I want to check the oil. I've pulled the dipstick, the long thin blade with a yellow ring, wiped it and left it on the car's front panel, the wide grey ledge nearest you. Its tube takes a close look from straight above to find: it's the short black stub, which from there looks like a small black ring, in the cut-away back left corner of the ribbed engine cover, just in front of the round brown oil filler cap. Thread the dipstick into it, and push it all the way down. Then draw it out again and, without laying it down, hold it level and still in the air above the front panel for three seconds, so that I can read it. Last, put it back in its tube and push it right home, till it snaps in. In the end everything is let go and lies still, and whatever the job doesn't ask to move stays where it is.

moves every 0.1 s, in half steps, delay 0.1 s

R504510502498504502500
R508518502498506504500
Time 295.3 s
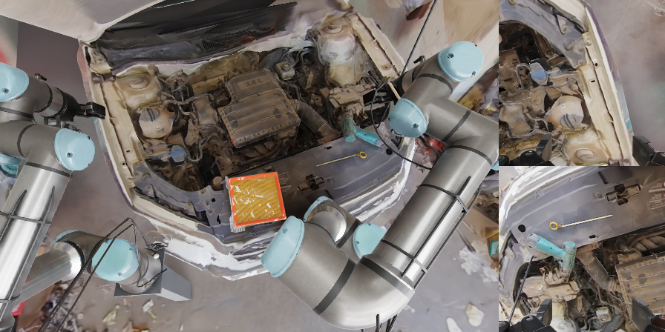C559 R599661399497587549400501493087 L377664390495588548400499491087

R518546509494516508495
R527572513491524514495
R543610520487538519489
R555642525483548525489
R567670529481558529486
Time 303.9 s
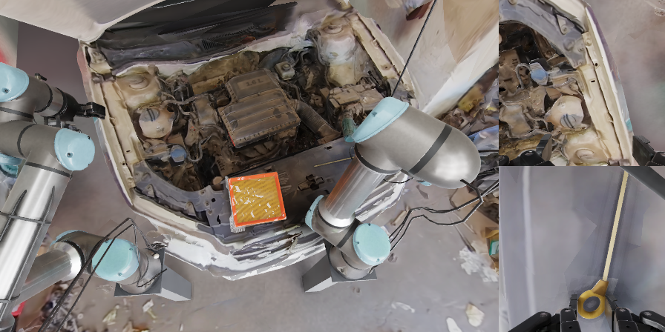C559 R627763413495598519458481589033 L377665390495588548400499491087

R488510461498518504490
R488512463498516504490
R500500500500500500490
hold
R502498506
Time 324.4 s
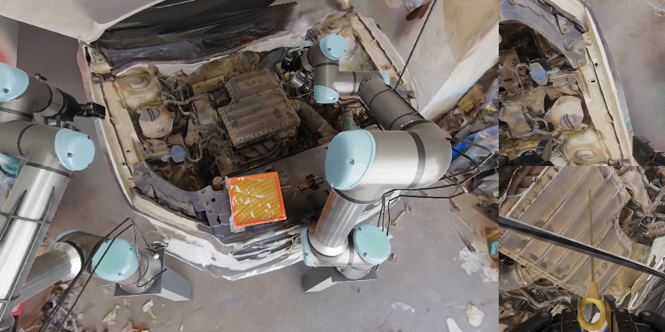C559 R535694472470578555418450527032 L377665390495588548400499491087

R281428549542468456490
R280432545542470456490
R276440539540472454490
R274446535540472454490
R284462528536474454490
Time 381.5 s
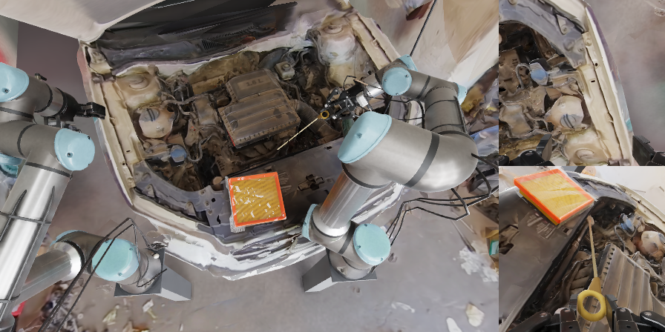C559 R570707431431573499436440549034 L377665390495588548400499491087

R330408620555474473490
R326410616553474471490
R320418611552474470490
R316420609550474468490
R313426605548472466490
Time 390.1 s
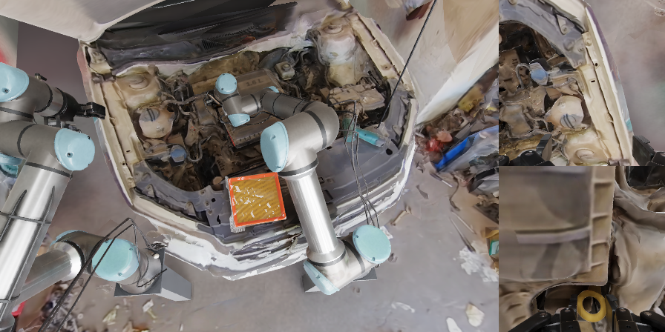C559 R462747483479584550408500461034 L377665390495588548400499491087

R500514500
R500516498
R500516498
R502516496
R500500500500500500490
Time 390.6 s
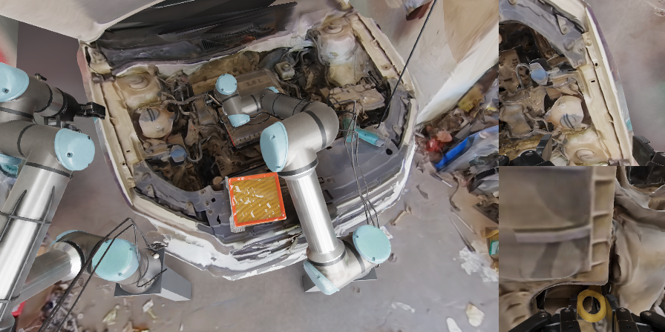C559 R462747483479584551408500461034 L377665390495588548400499491087

hold
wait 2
R500500500500500500514
R500500500500500500512
R500502500500500500512
R500502500500500500512
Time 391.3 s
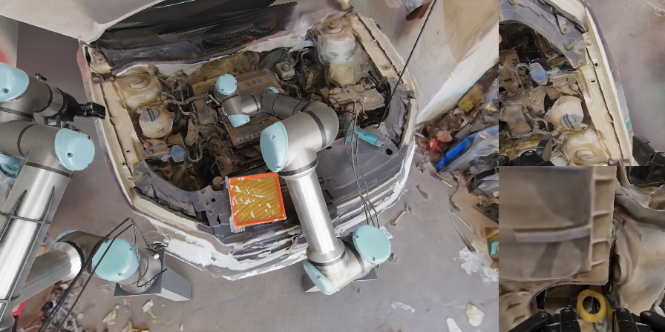C559 R462747483479583551408500461034 L377665390495588548400499491087

R500502500500500500512
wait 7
R500488498
R502478496
R502452492
R504424490
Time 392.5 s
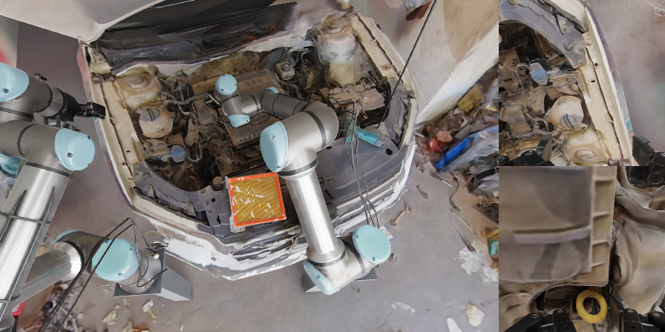C559 R462747483479584551408500461045 L377665390495588548400499491087

R509402482
R513388475
R524384453500500500540
R535386434500500500540
R555392401500500500540
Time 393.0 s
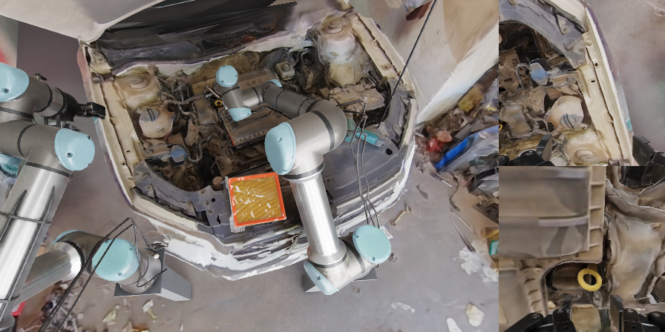C559 R464734480479584551408500461045 L377665390495588548400499491087

R572396373500500500540
R585402350500500500531
R594404336500500500516
R598406333
R598410331
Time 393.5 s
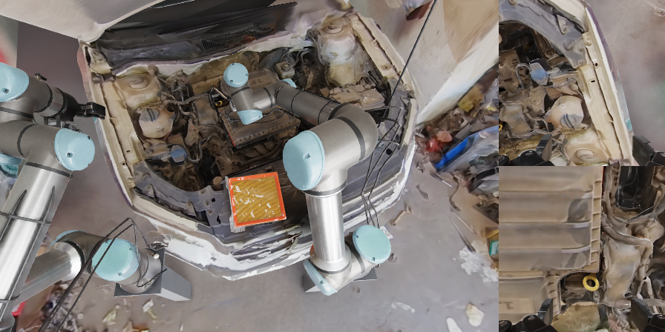C559 R474719461479584550408500461086 L377665390495588548400499491087

R590420348
R579430364
R561446395
R546458420
R531472449
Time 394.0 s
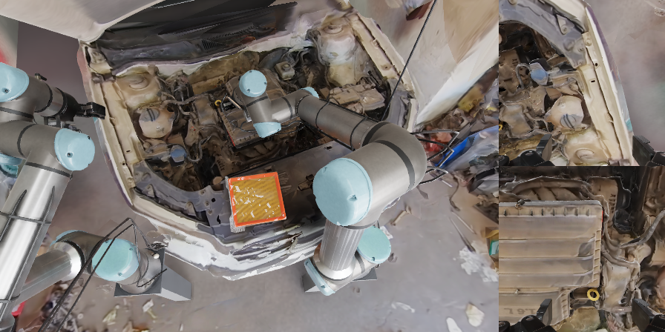C559 R487708440479584550408500461087 L377665390495588548400499491087

R520482469
R511490485
R506494492
R504496496
R502496498
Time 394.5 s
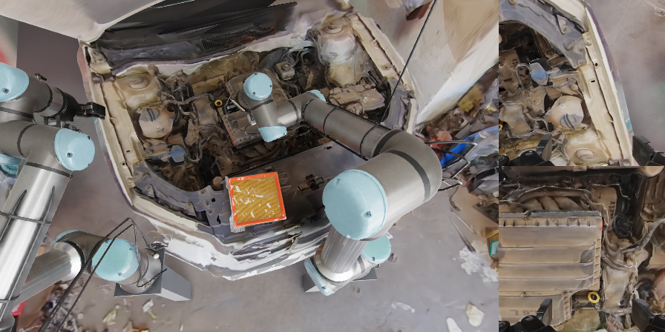C559 R490705435479584550408500461087 L377665390495588548400499491087

hold
hold
hold
hold
hold
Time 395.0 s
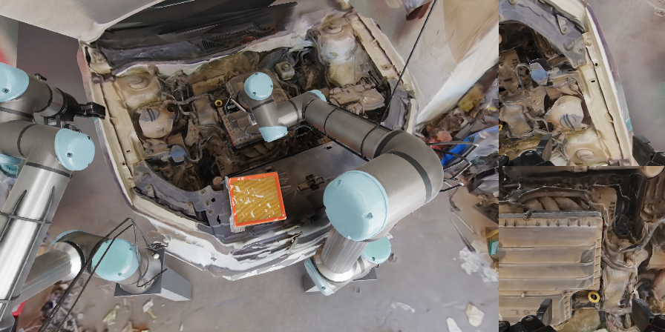C559 R490705435479584551408500461087 L377665390495588548400499491087

hold
hold
hold
hold
hold
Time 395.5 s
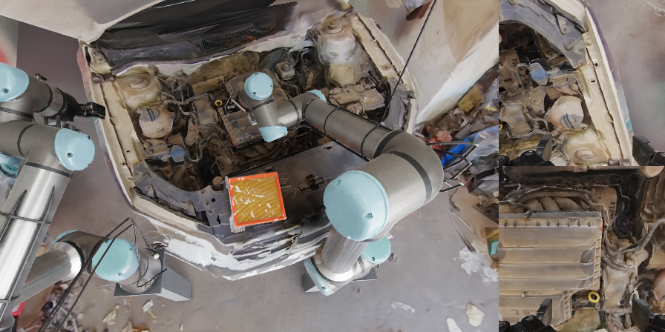C559 R490705435479584550408500461087 L377665390495588548400499491087

hold
hold
hold
hold
hold
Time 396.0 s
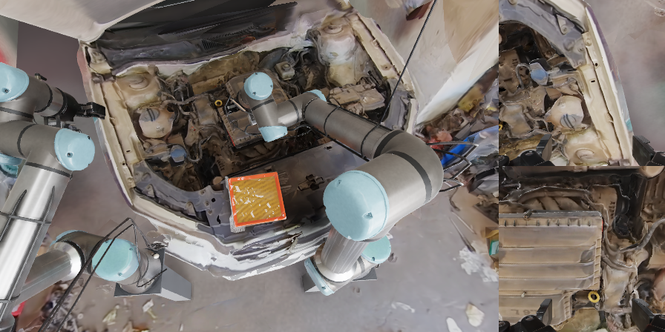C559 R490705435479584551408500461087 L377665390495588548400499491087

done
